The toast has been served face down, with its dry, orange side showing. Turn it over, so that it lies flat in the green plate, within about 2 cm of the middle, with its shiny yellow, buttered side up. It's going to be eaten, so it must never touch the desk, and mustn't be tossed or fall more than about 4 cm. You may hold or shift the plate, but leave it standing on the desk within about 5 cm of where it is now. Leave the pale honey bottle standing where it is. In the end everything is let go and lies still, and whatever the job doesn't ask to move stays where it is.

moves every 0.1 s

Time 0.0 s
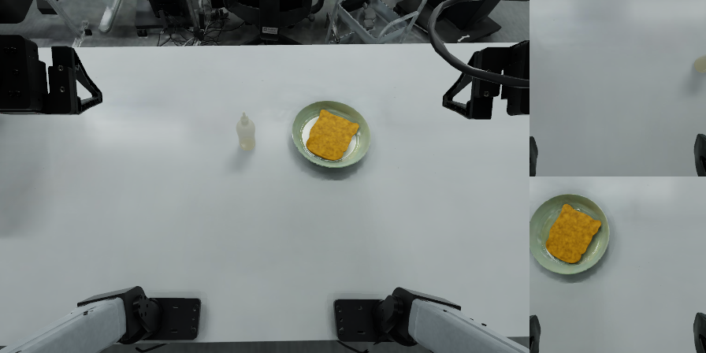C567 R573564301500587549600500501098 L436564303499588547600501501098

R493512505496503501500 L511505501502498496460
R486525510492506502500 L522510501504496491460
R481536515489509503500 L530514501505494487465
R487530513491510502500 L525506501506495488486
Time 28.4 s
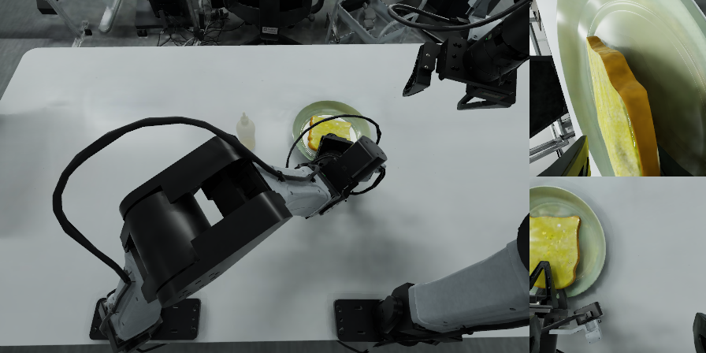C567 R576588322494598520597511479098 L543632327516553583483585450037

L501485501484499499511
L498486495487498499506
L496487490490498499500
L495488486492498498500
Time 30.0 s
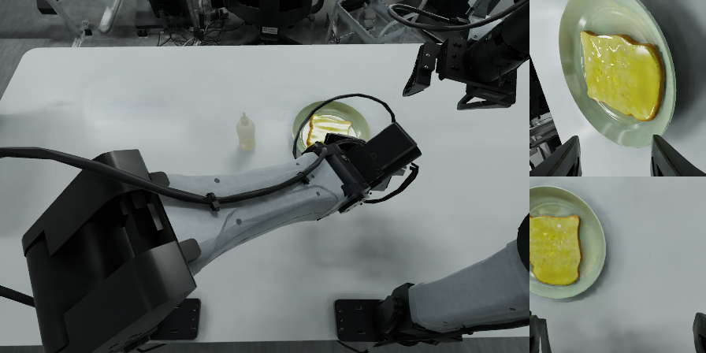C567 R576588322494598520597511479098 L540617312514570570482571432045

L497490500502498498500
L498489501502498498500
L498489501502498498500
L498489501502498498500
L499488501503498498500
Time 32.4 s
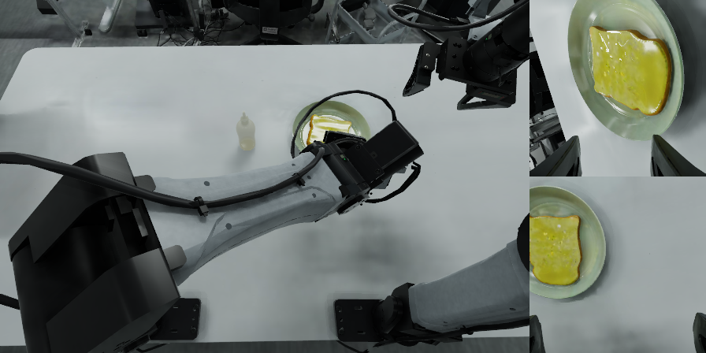C567 R576588322494598520597511479098 L539614312514568572484573433045

hold
hold
hold
hold
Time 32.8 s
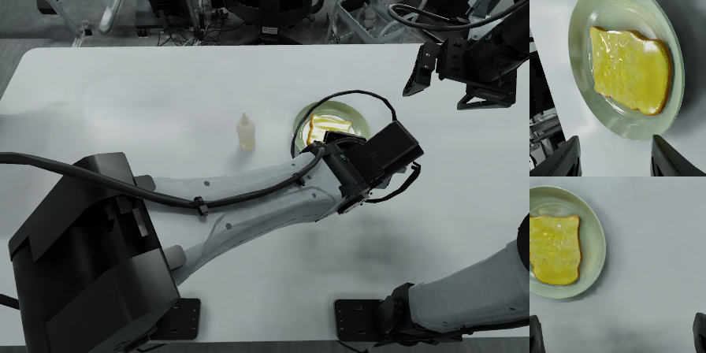C567 R576588322494598520597511479098 L539614312514568572484573434045

hold
hold
hold
hold
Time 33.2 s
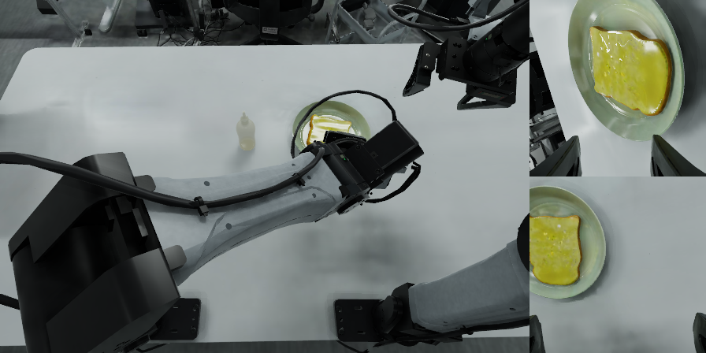C567 R576588322494598520597511479098 L539614312514568572484573434045

done
